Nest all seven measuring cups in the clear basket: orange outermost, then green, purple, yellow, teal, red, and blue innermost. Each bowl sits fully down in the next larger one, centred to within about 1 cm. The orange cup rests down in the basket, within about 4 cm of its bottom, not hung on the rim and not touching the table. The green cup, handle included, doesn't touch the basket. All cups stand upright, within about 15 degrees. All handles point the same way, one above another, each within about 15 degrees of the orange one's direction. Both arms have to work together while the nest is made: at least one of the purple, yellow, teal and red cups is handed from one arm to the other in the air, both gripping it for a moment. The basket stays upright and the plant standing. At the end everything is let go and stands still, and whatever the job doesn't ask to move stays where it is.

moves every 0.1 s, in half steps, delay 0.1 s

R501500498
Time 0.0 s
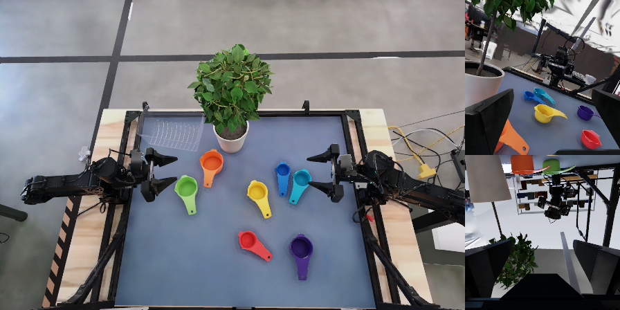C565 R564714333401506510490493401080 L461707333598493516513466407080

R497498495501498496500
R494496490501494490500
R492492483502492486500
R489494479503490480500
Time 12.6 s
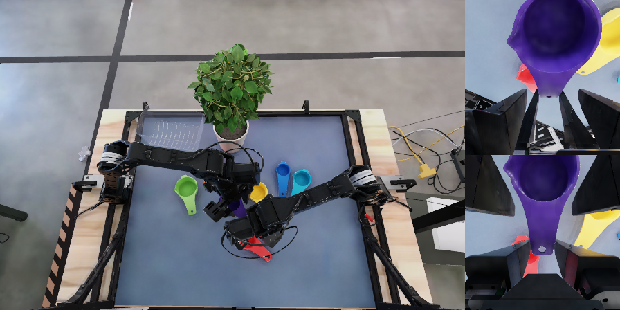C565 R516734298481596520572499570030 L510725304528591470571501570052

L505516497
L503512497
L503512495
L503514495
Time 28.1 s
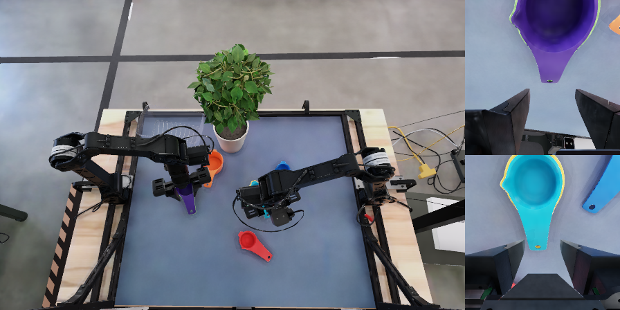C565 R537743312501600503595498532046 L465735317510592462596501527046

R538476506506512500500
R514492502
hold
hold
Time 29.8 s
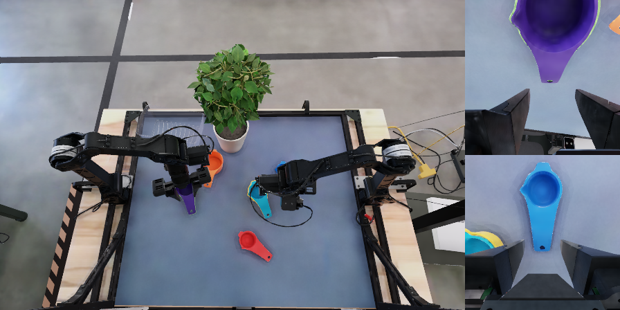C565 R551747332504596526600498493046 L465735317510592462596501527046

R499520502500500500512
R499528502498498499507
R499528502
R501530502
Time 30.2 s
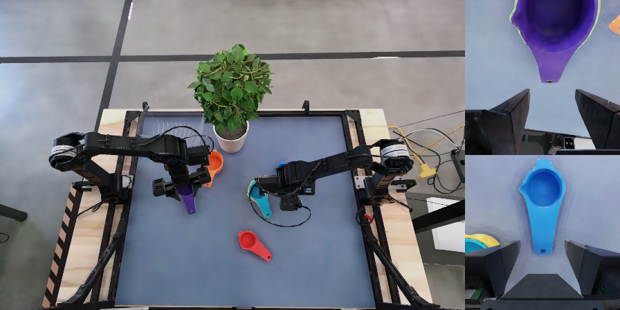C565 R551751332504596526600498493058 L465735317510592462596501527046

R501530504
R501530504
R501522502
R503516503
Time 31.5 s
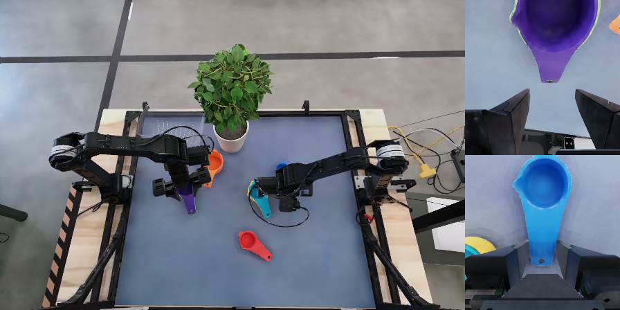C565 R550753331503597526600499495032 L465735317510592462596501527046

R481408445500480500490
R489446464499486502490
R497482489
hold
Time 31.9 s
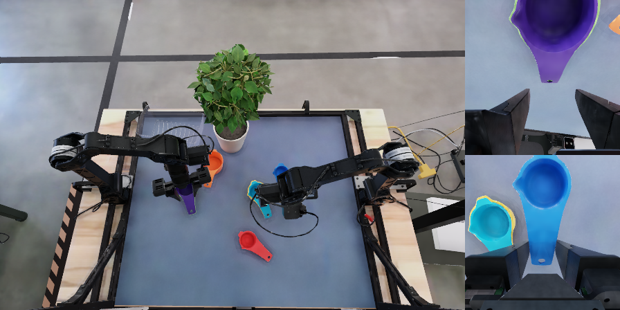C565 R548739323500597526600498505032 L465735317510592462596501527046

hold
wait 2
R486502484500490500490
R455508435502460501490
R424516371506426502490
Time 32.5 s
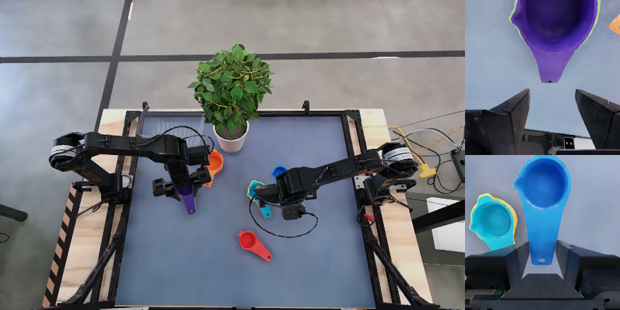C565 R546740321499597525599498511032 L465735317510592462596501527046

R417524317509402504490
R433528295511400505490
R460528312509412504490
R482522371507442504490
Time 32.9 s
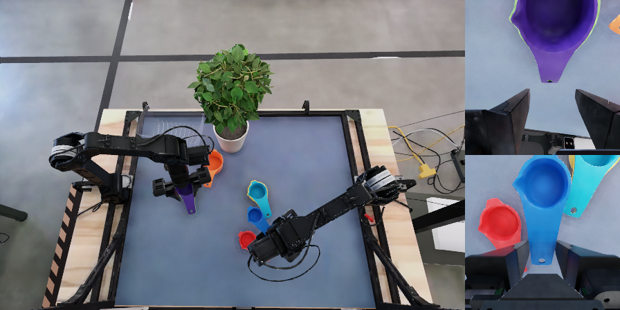C565 R532745285481595524573497568032 L465735317510592462596501527046

R494510445503476503490
R497500489
R498496501
hold
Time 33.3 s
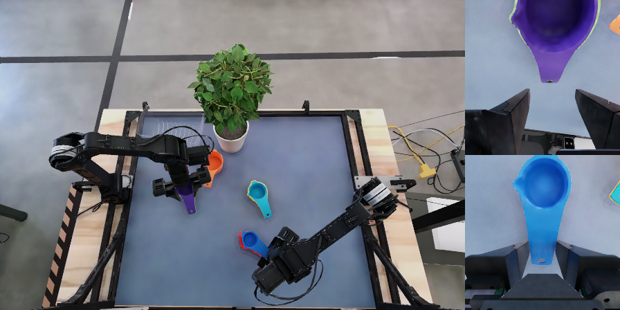C565 R531748274476595522559497580032 L465735317510592462596501527046

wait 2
R498510501
R495518503
R497526505
R497530505
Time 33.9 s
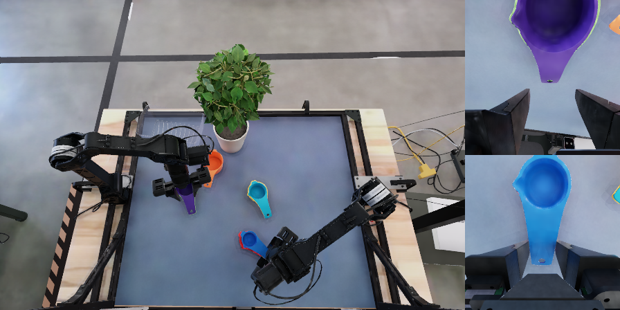C565 R530750274476594522560497580032 L465735317510592462596501527046

R499524504
R499516502
R500508500498498499516
R500502500498500499516
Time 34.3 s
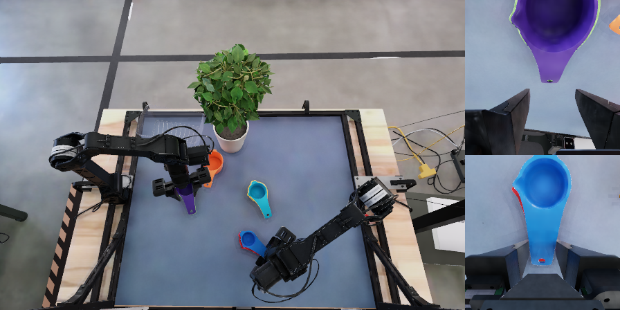C565 R530754275476594522560497580032 L465735317510592462596501527046

R500502500501500498514
hold
hold
hold
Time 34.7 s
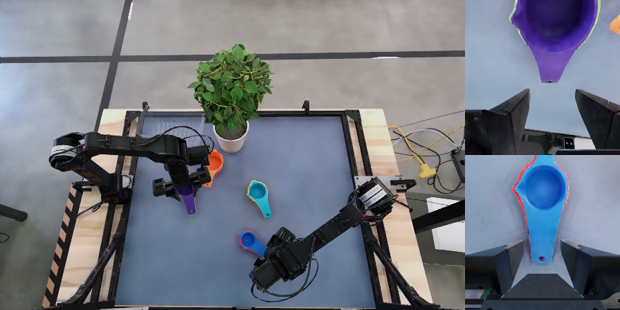C565 R530754275476595522560497580046 L465735317510592462596501527046

hold
R522474495
R542446490
R567430482
R582430480
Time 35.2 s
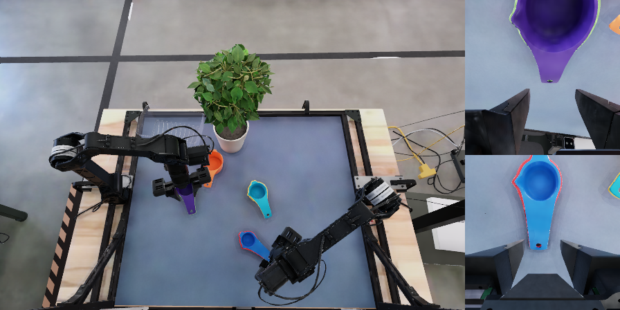C565 R535747274476595522560497580046 L465735317510592462596501527046

R582440480
R573448482
R540472490
R513490497
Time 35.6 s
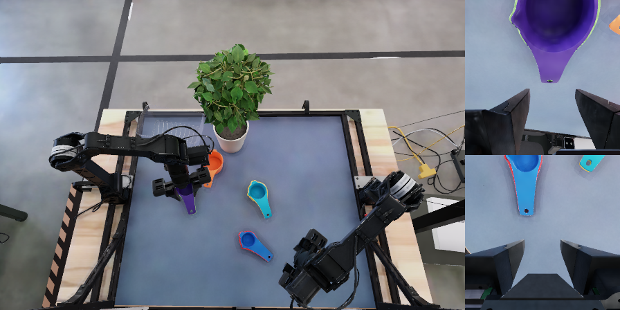C565 R550736270476595522560497580046 L465735317510592462596501527046

hold
hold
hold
hold
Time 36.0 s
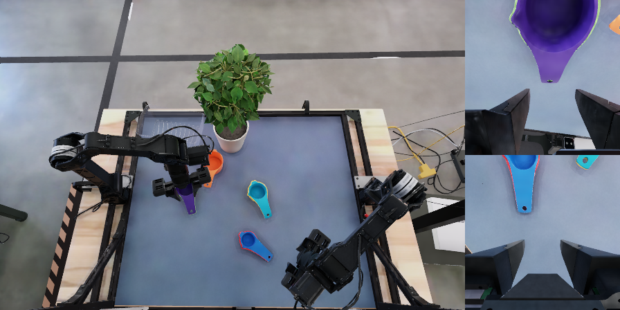C565 R551735270476595522560497580046 L465735317510592462596501527046

L508500500
L529498501501500498500
L557492502502498494500
L584488503502496492500
L605490502504494493500
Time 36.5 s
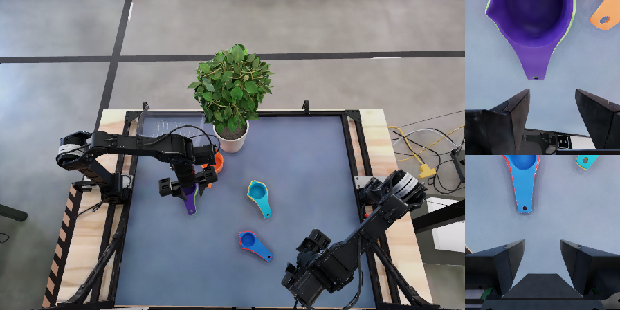C565 R551735270476594522560497580046 L473734317512592463596499528046

L622496501504494491500
L633500497503492488500
L636506492503492488500
L635512488504492486500
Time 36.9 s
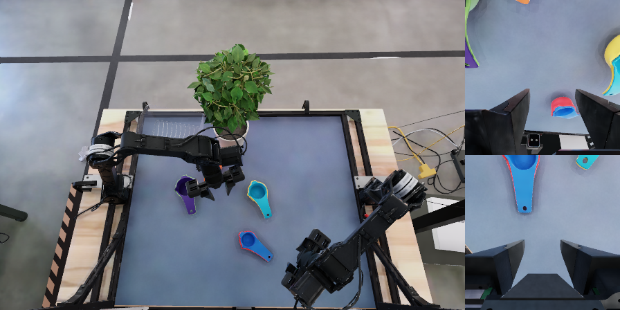C565 R551735270476594522560497580046 L498734317520592466594492532046

L628518486502494486500
L616522483501494488500
L600524482500494492500
L581522484500494492500
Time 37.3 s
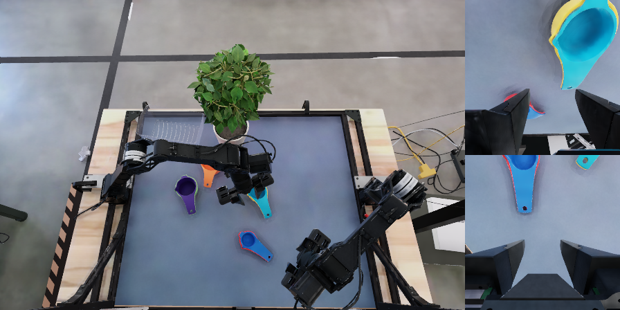C565 R551735270476594522560497580046 L522738314529590468592484536046

L560516485500496492500
L535512491
L513504497
hold
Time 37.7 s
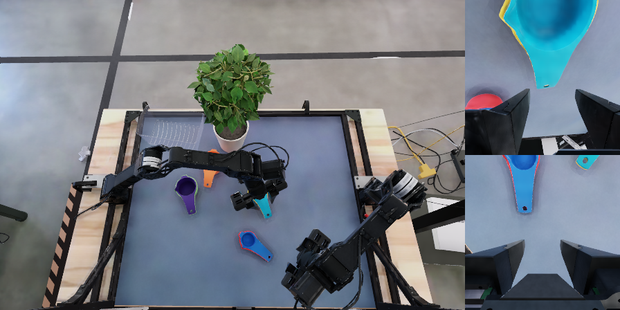C565 R551735270476594522560497580046 L532742311533589469590480538046

hold
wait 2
L502508501499500502506
L502512499499502502506
L505524495499502504500
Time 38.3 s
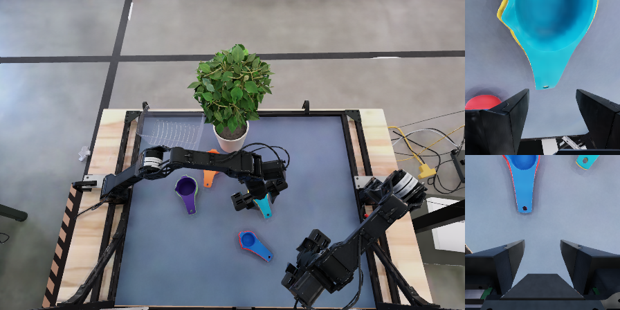C565 R551735270476594522560497580046 L533743311532589469591480538049

L508536494
L508538494
L506532493
L503522495
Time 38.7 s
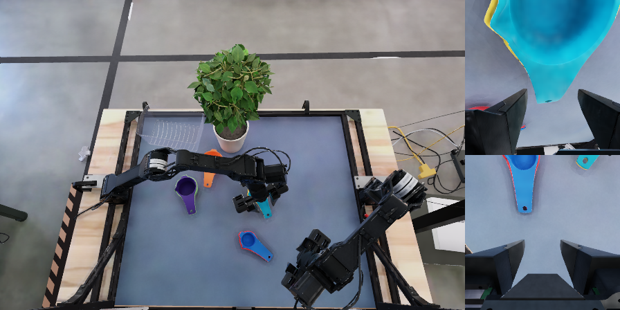C565 R551735270476594522560497580046 L534749311531590468591482537051

L501514496
L500508500500502500460
L501502498500502500460
L500500500500500500460
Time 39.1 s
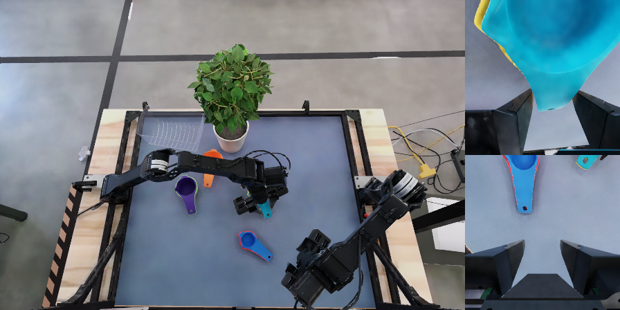C565 R551735270476594522560497580046 L534752310531590468591482537037

L502500501500500500467
L500502500500500500467
L502498501500500500467
L480474499500504500490
L463446501500506500490
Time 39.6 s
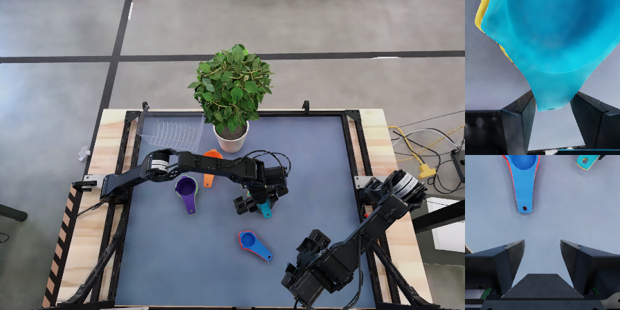C565 R551735270476594522560497580046 L533751310530590468591482537034

L435432504501512498490
L416432505499514498490
L415446503498514499490
L425452503499512498490
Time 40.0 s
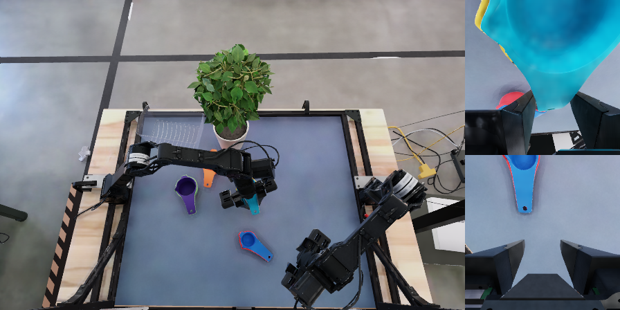C565 R551735270476594522560497580046 L520738311529589465594481529034

L458474502501508498490
L486490498
L500500500
hold
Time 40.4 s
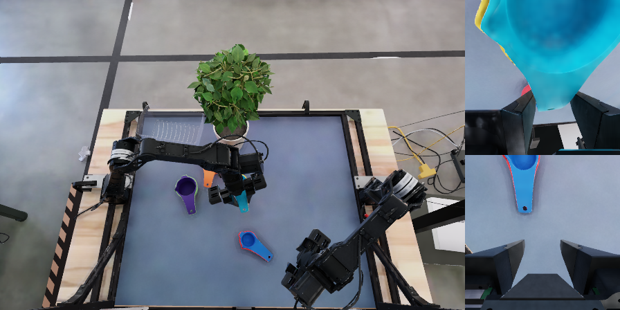C565 R551735270476594522560497580046 L513733311528589464595480525034

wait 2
L494496500
L479494503
L455490505
L434488508
L417492509
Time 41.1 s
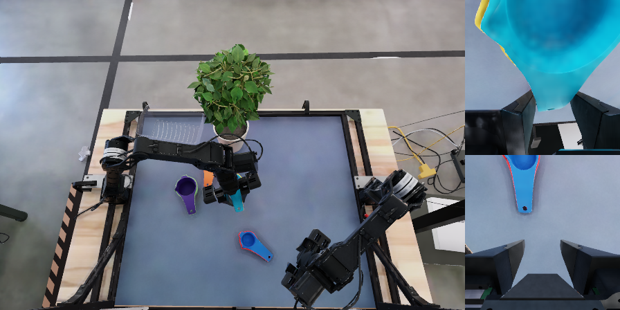C565 R551735270476594522560497580046 L507732311528589464595481525034

L403496508
L395500506499500502490
L391508505
L396516504
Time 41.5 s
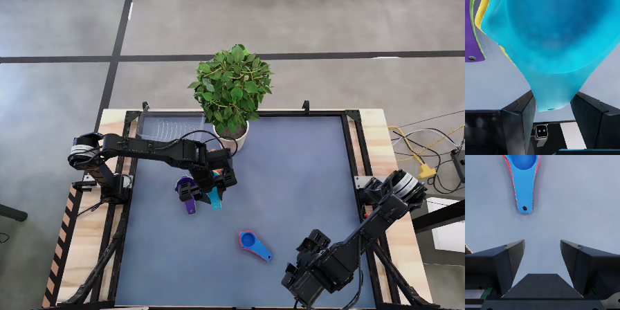C565 R551735270476594522560497580046 L488731313527589464595481526034

L405522500
L419524500
L440520501
L463512501
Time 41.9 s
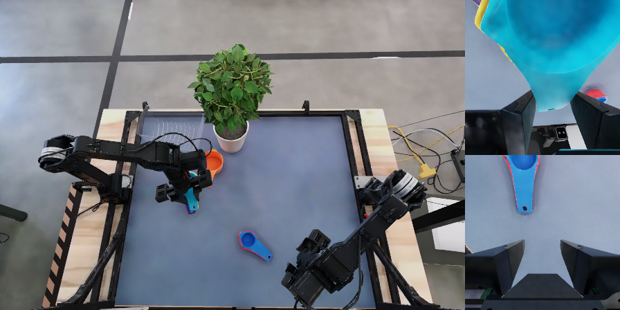C565 R551735270476594522560497580046 L470734313527589464595481526034

L485504500
hold
hold
hold
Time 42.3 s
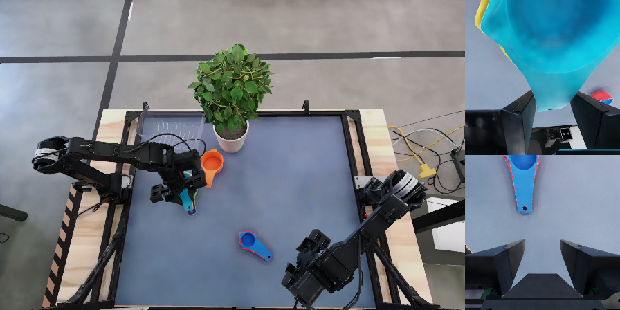C565 R551735270476594522560497580046 L467735313528589464595481526034

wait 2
L500506500
L502510499499498502490
L501528498
L501540498
L500540500
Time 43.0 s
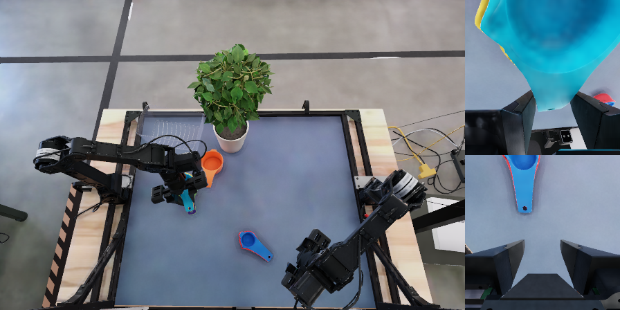C565 R551735270476594522560497580046 L467739313528589463595481526033

L500534500
L498524499
L500516500
L500508500502500501514
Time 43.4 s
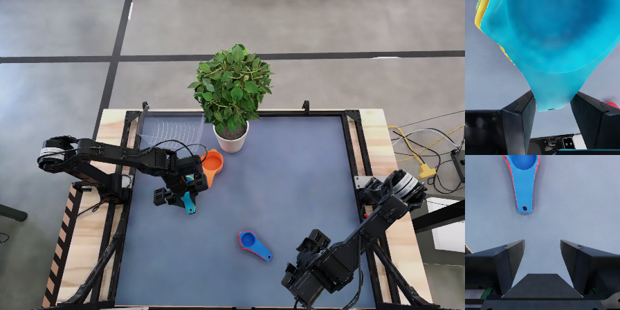C565 R551735270476594522560497580046 L467744313527589463595481526033

L500504500502500501513
L498502499500500500511
hold
hold
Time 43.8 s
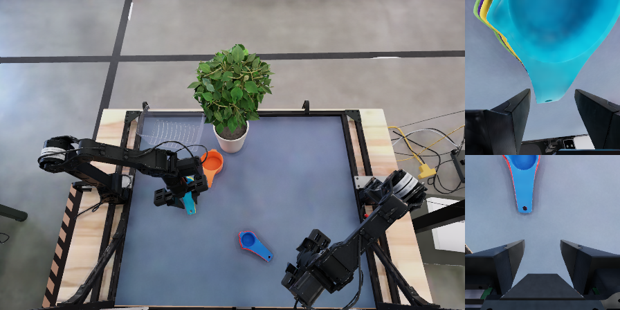C565 R551735270476594522560497580046 L467745313527589464595481526045

hold
hold
L520472503499492502500
L540444506499486504500
L567426511498478506500
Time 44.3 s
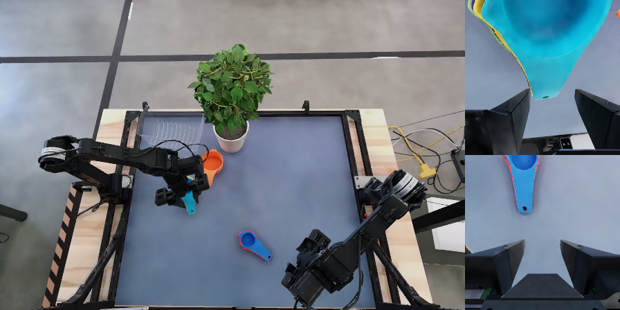C565 R551735270476594522560497580046 L469742313528589464594482529045

L581428513497474510500
L581436513496472507500
L572446510496474507500
L542474507498486506500
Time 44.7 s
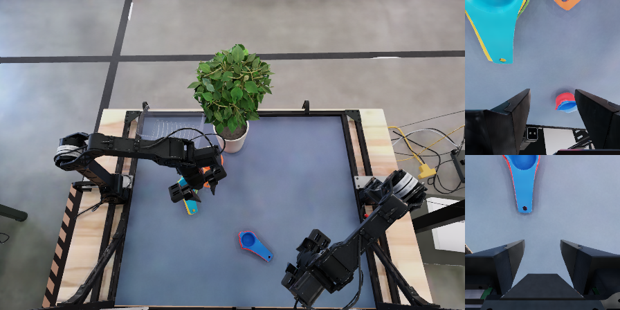C565 R551735270476594522560497580046 L485728316529590468588488545045

L514490502
L498504499
hold
hold
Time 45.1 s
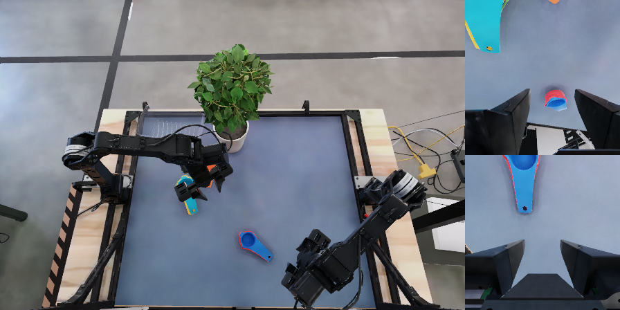C565 R551735270476594522560497580046 L488726316529591469586490549045

hold
L507500498
L526502488499494502500
L552504474499486504500
L577510460497480505500
L592516441497478505500
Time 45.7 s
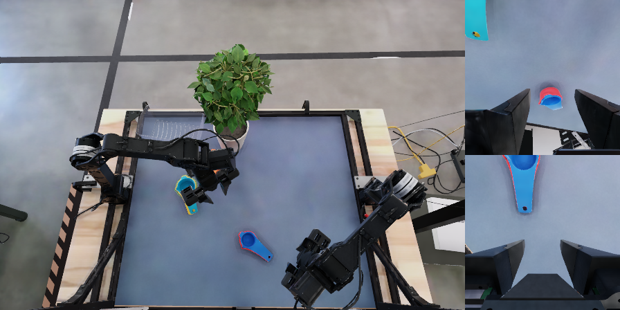C565 R551735270476594522560497580046 L495727313528591470584491554045

L600524425497474505500
L599534412497472505500
L594542402495472505500
L582548397493472504500
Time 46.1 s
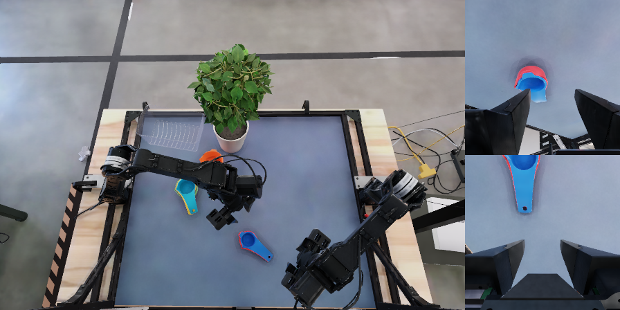C565 R551735270476594522560497580046 L514733298530592474573496568045

L569548400493474502500
L554544413495478503500
L537536431496484501500
L521522458496490499500
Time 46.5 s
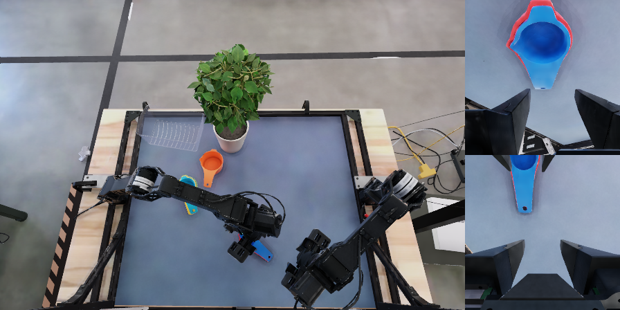C565 R551735270476594522560497580046 L527743279531592476561500579045

L506510483
L501502496
hold
hold
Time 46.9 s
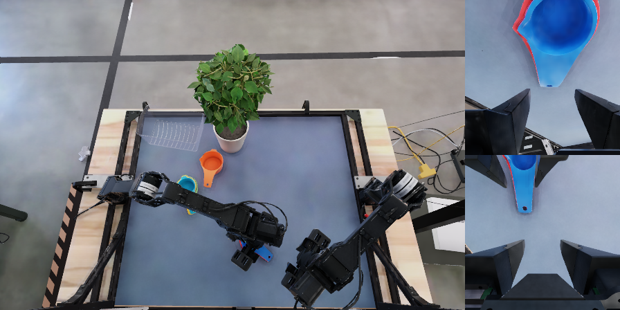C565 R551735270476594522560497580046 L529746276532592476558501581045

hold
L502506499499500502506
L503512497501502502506
L505524497
L507536496
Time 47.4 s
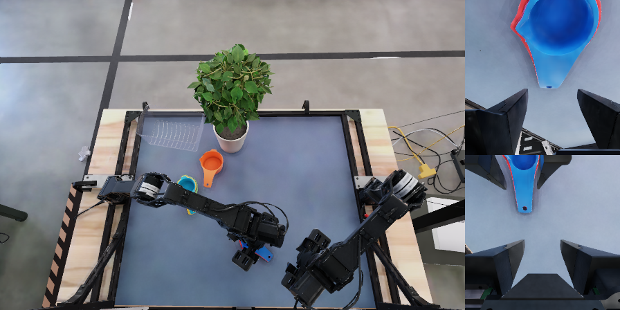C565 R551735270476594522560497580046 L529747275532592476559501581050

L505540495
L505532495
L502524499
L503516497
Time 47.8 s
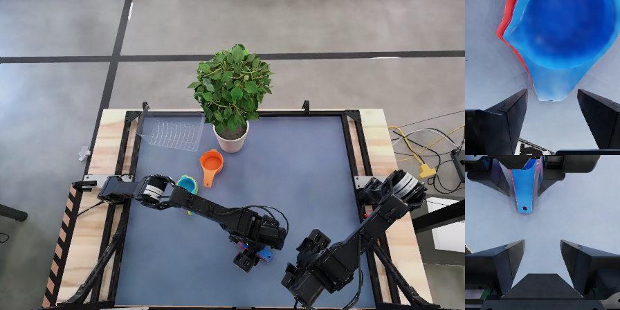C565 R551735270476594522560497580046 L530754275531592476559501581050

L501508498501500502460
L500502500501500502460
L499500502500500500461
L500500500500500500466
